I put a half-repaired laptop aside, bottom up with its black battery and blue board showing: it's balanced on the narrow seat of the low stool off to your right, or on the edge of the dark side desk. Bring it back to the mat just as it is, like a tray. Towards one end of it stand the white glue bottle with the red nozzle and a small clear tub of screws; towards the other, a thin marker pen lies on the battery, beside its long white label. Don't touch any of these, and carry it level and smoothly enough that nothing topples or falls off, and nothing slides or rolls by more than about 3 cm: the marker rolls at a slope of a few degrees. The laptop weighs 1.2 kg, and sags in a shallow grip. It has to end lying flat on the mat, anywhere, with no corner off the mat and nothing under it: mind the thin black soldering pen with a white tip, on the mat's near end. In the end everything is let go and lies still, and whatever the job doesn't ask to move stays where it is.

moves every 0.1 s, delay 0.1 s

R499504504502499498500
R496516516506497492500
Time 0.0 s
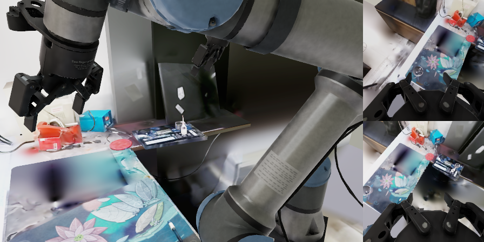C522 R515547471460589524552500586087 L445546360459588524551500586087

R492532533513494484500
R489548549518490475500
R491557559522486468500
R495561563522483462500
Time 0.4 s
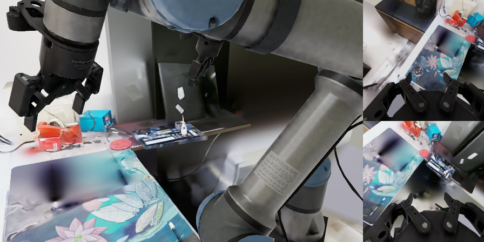C522 R512562486481590539538470588087 L445546360459588524551500586087

R500560563522481459500
R503555560519480458500
R504548553516480459500
R504539544513483463500
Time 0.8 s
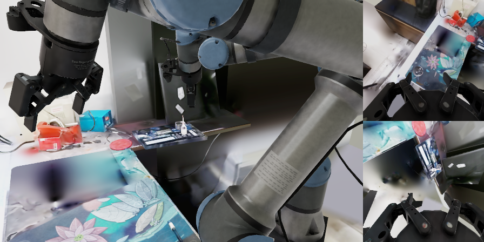C522 R512582508513579560493440580087 L445546360459588524551500586087

R504529532510487470500
R503518520506492481500
R501508509502496491500
R500503502
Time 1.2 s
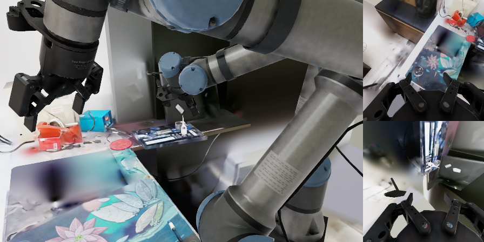C522 R513589516526567569466439572087 L445546360459588524551500586087

hold
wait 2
R501501502501499498500
R505505507502497491500
R509510514504493481500
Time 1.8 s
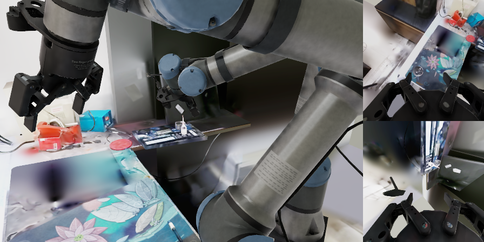C522 R514590517527566570463439570087 L445546360459588524551500586087

R513516521505490470500
R514518526506486461500
R513520529506483453500
R508520530506480446500
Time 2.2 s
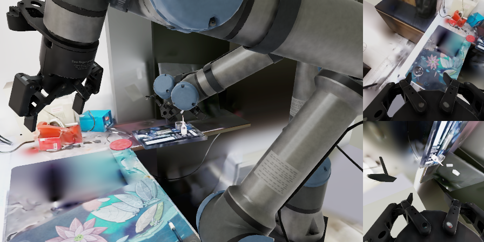C522 R518595524538549578435454560087 L445546360459588524551500586087

R501522529505478441500
R492526526504477437500
R484532522502476435500
R476540516501475434500
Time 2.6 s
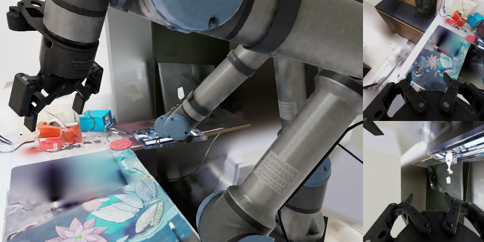C522 R516605535535509593408522533087 L445546360459588524551500586087

R472548510500475435500
R470557503499475438500
R472563497499476442500
R475565492498477448500
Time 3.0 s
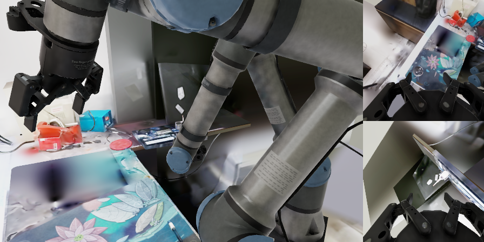C522 R507621537508493599439578510087 L445546360459588524551500586087

R481563488499480454500
R486556487499483463500
R492544488499487472500
R496528492499492484500
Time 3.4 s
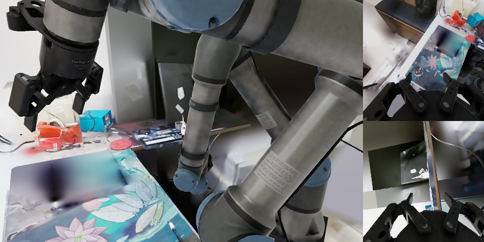C522 R500642533480497598488599500087 L445546360459588524551500586087

R499513496499496493500
R500504499
hold
hold
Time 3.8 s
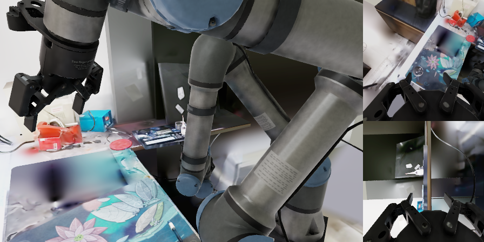C522 R500648532474501597498600499087 L445546360459588524551500586087

hold
R498499506
R497499512
R496499514
R496500514500500500493
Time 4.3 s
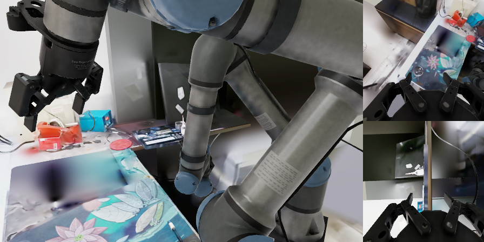C522 R499647534475501597498600499087 L445546360459588524551500586087

R496501514500500499493
R496501516500500499493
R496501516
R497501512
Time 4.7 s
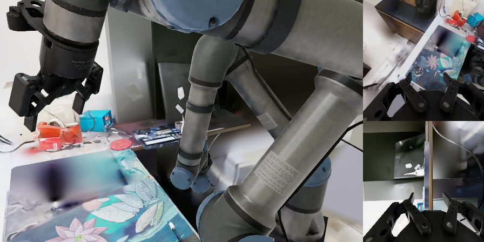C522 R497647539475501597498600499080 L445546360459588524551500586087

R497501512500500500490
R497501513500500500490
R496501517500500500490
R496501516
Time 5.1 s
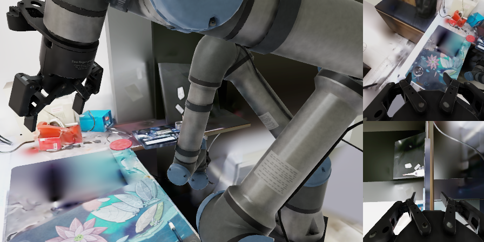C522 R496647544475500597498600499071 L445546360459588524551500586087

R497501512
R497501511500500499486
R497501513500500499486
R496501516500500500486
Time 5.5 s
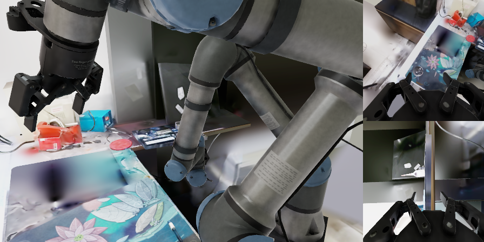C522 R495647549475500597498600499064 L445546360459588524551500586087

R496501516
R497501512
R497501512499500499488
R497501513499500499488
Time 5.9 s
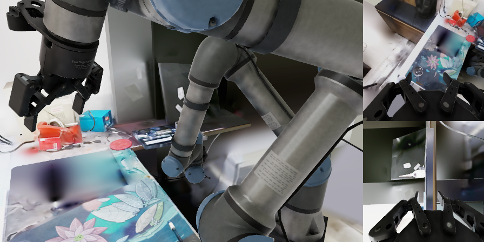C522 R494646554475500597498600499056 L445546360459588524551500586087

R496501516500500500488
R497502511
R497502510500500500492
R497502510500500499492
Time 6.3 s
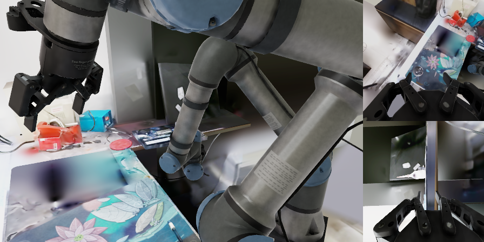C522 R492646559475500597498600499044 L445546360459588524551500586087

R497501510500500499488
R498502507
R499501503499500500493
hold
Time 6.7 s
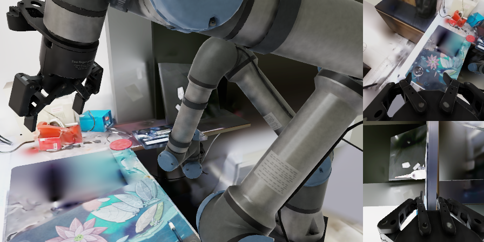C522 R491646562475500597498600499032 L445546360459588524551500586087

R500501500500500500468
R500499500500500500471
R500499500500500500472
R500499500500500500484
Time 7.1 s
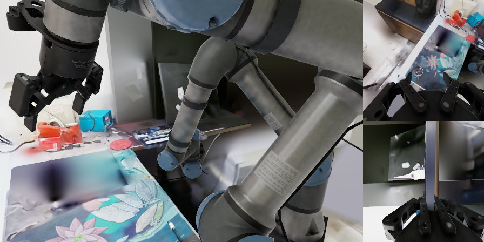C522 R492647562475501597499600498016 L445546360459588524551500586087

R499496500502500499484
R499494500503500498484
R500490500
R500487500
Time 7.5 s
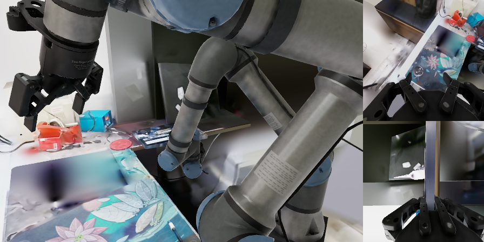C522 R492646562475500597500600500016 L445546360459588524551500586087

R499482500
R499480500
R499479500
R499480500
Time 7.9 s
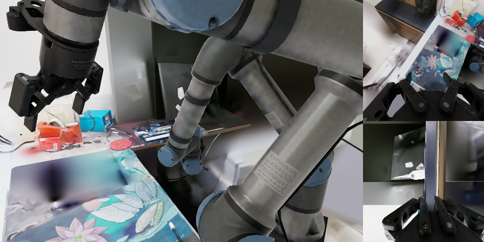C522 R492640562475499597501600501016 L445546360459588524551500586087

R499484500
R499487500
R500492500
R499495500
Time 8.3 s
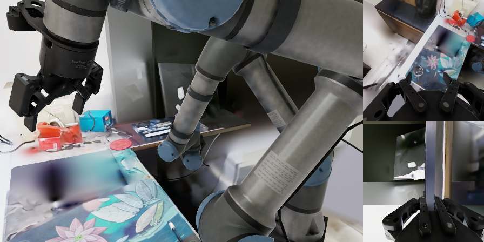C522 R492635562475499597501600501016 L445546360459588524551500586087

R499498500
R499498500
R499498500
R499498500
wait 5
R500496498500498500490
R501493495500497500490
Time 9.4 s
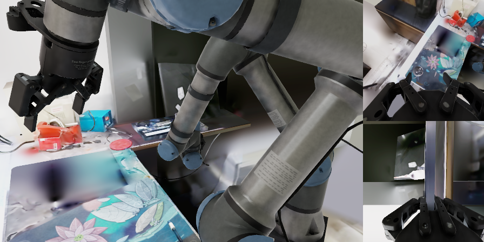C522 R491635562475499597500600501016 L445546360459588524551500586087

R502488491500494500490
R504487488500493500490
R503484484500490500490
R503483481500489500490
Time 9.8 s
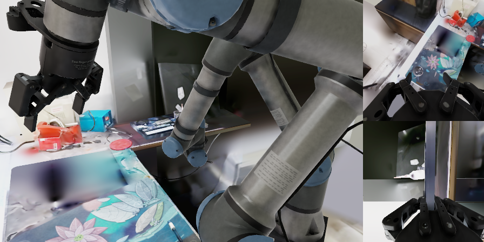C522 R492630558468499595500600501016 L445546360459588524551500586087

R503482478500488500490
R504483477500487500490
R503484476500487500490
R503485476500486500490
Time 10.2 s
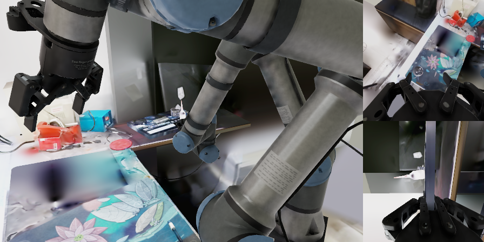C522 R493623549452498587500600502016 L445546360459588524551500586087

R502486478500488500490
R503488480499489500490
R501491482499491500490
R501494483499491500490
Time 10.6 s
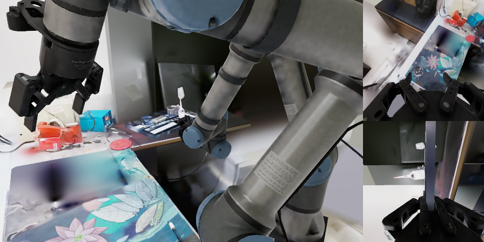C522 R493619543441499581499600501016 L445546360459588524551500586087

R500497484500491500490
R501498484500491500490
R500500483500491500490
R500500483500492500490
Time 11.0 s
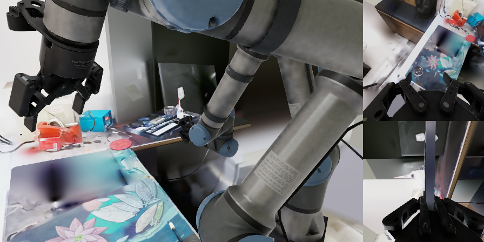C522 R493617536432499573499600501016 L445546360459588524551500586087

R500501483500492500490
R499502483500492500490
R499503484500491500490
R498503484500491500490
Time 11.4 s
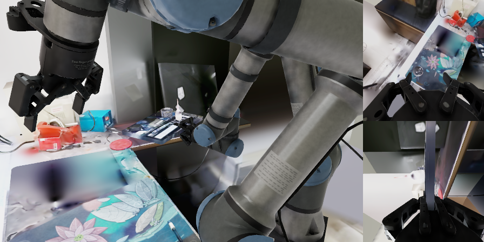C522 R492618529424499565499600501016 L445546360459588524551500586087

R499503484500491500490
R499504483500492500490
R499505484500492500490
R498506484499492500490
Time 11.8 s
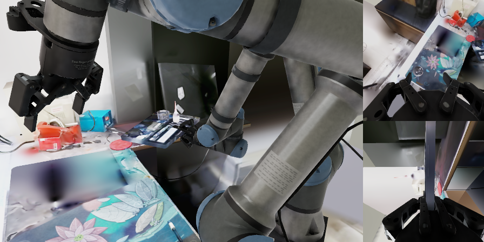C522 R492618524417498556499600502016 L445546360459588524551500586087

R498507484499491500490
R498507484499491500490
R498507484500492500490
R497507484500492499490
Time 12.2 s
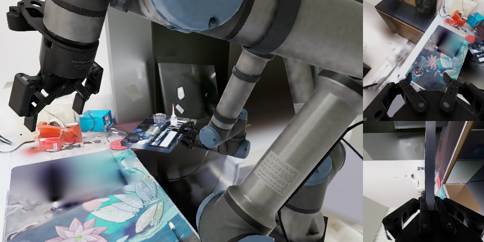C522 R491620519412498548499600501016 L445546360459588524551500586087

R497507484500492499490
R497507484500491499490
R496508485499492500490
R496507486500492500490
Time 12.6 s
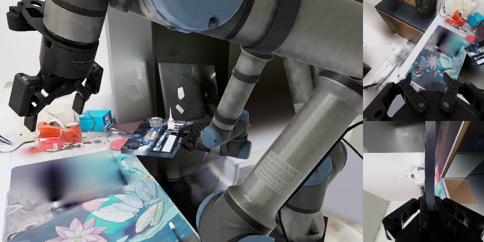C522 R489622512407499537499600501016 L445546360459588524551500586087

R496508486499492500490
R496507485500491500490
R495508485499491500490
R495508486500491500490
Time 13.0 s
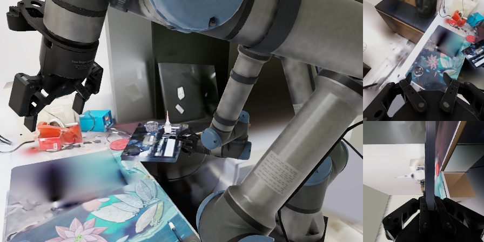C522 R488624507404498527499600501016 L445546360459588524551500586087

R495509487500491500490
R495509486500491500490
R495509485500491500490
R495509485499492499490
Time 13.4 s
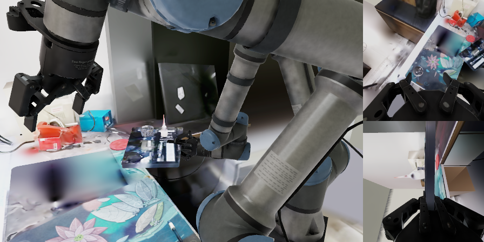C522 R486626501401498516498600501016 L445546360459588524551500586087

R495510486499492499490
R495510487499491499490
R494511487500491500490
R495510488500491500490
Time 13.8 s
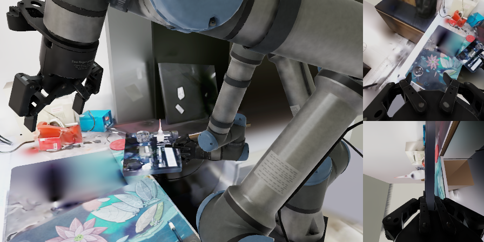C522 R484629497400499505499600501016 L445546360459588524551500586087

R494511486499491500490
R494510486499491500490
R494511487499491500490
R494512488500491499490
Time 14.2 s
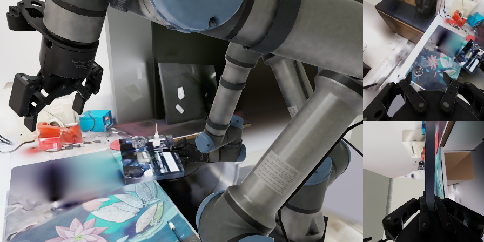C522 R481632492400498494498600501016 L445546360459588524551500586087

R494512488500491499490
R495513488500492499490
R496512488499492500490
R495511489499492500490
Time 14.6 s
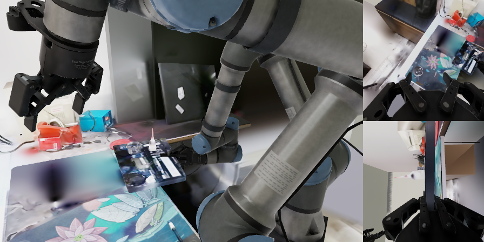C522 R479635488401499484498600501016 L445546360459588524551500586087

R497509492499494500490
R497509494499495499490
R498510493499495499490
R497510493499495499490
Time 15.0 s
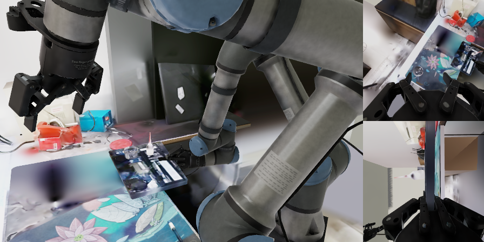C522 R478638486403498477498600500016 L445546360459588524551500586087

R498510493500496500490
R498508495500497500490
R498508495499497499490
R498507496499497499490
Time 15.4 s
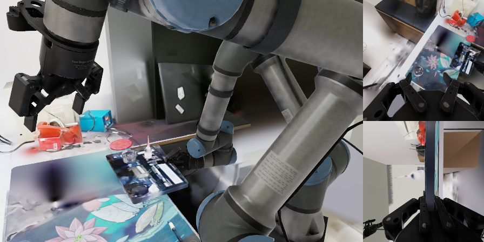C522 R477640484404498472498600501016 L445546360459588524551500586087

R499508496499497499490
R499507496500497500490
R500506497
R500505498
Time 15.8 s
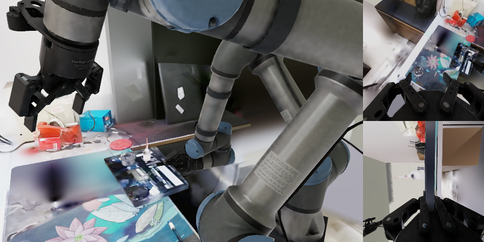C522 R476642482405498468498600501016 L445546360459588524551500586087

R500506498
R500506498499499499490
R500506498
R501505499
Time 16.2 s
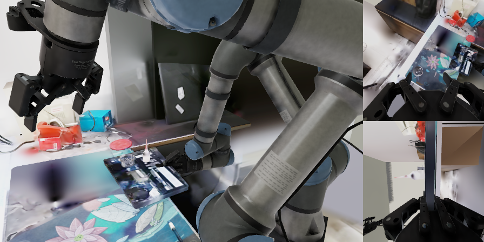C522 R476643482405498468498600501016 L445546360459588524551500586087

R501506499
R501505499
R501505499499499499490
R500505499
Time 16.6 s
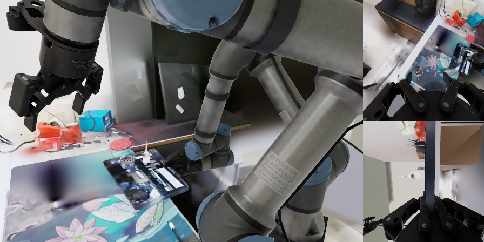C522 R476644482405499467498600500016 L445546360459588524551500586087

R500506498
R501506499
R501505499
R501505499500499500490
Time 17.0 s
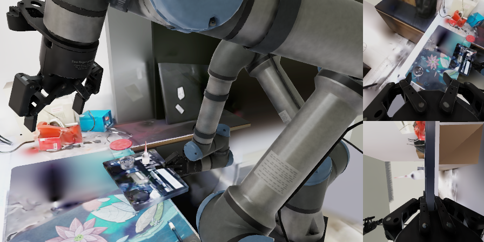C522 R475645482406499467499600500016 L445546360459588524551500586087

R501505498
R501504499
R501503499
R501503499
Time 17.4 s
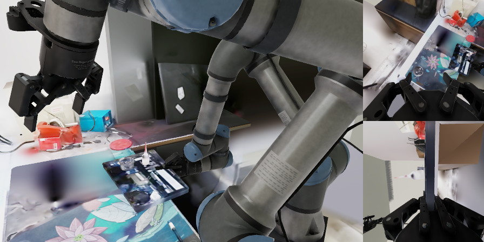C522 R475645482406498466498600501016 L445546360459588524551500586087

R501503499
R501502499
R501501500
hold
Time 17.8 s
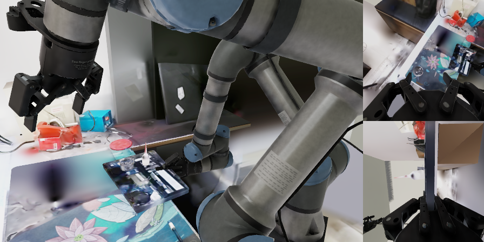C522 R476646481406499466498600500016 L445546360459588524551500586087

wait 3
R502503501502500493540
R504505503504500486540
R505504504507499481540
R505503505508499482540
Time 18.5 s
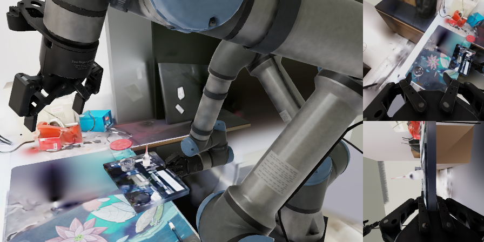C522 R477648482407513466513599504040 L445546360459588524551500586087

R505503504508499482540
R505503504507499482533
R504501503507499481520
R504501503508498481507
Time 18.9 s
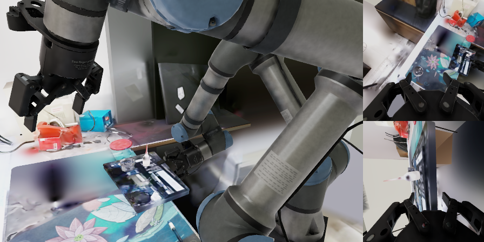C522 R478649483412534467532594512082 L445546360459588524551500586087

R503500502508498481500
R503501502508498482500
R502500502507498482500
R502500502508497482500
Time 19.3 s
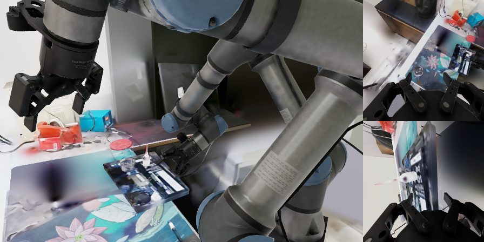C522 R480649485425559470555581522086 L445546360459588524551500586087

R501499502508497481500
R501499501508497481500
R500499501508497481500
R499500500508496482500
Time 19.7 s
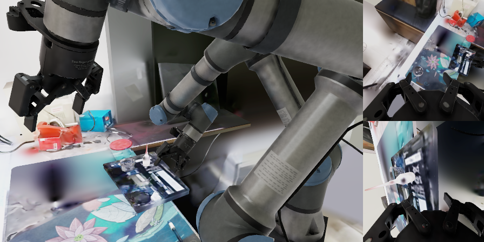C522 R480649485443578474571563532086 L445546360459588524551500586087

R499500500509496482500
R499501500509496482500
R499503499509496482500
R498504499509496482500
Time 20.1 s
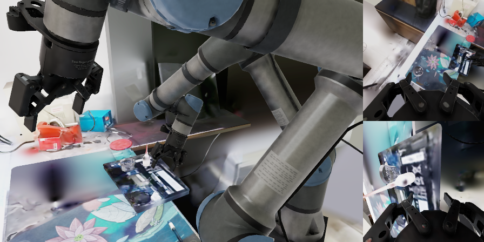C522 R480649486463591482581542541086 L445546360459588524551500586087

R497503498506497488500
R495502497503498495500
R495501496
R494501495
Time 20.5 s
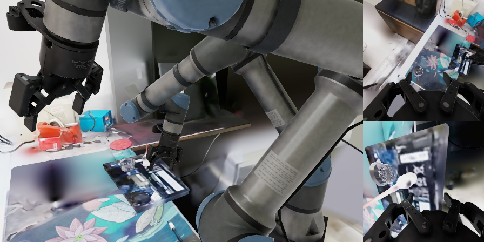C522 R478650485472595486583531546086 L445546360459588524551500586087

R495500495
R494501495
R492500494
R490500493
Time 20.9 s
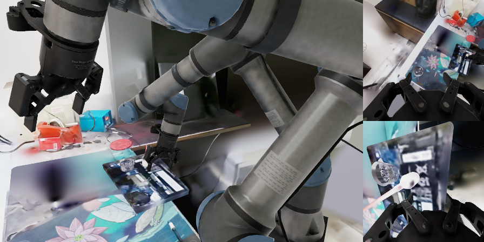C522 R476650484472595486584531545086 L445546360459588524551500586087

R488500492
R489500492
R488500492
R489500492
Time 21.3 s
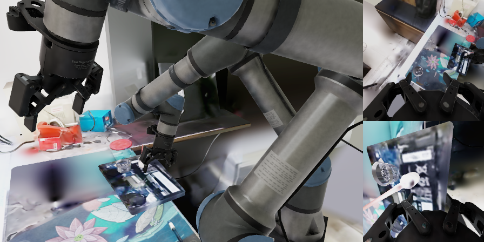C522 R473650481472595486583531545086 L445546360459588524551500586087

R488500492
R489500492
R489500492
R489500492
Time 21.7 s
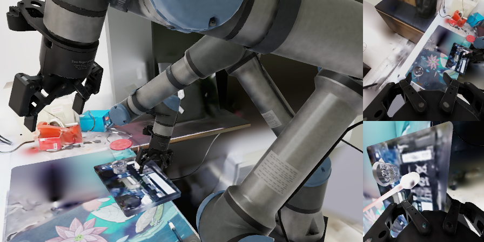C522 R469650479472595486583531545086 L445546360459588524551500586087

R489500492
R488500492
R490498492
R490496492
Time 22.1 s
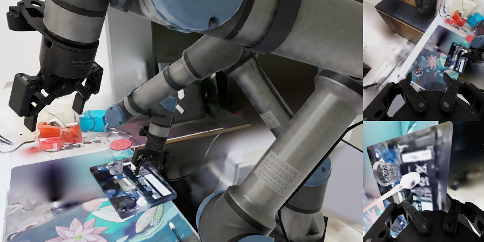C522 R465649477472595486583531546086 L445546360459588524551500586087

R491494493
R490493493
R490494494
R491495493
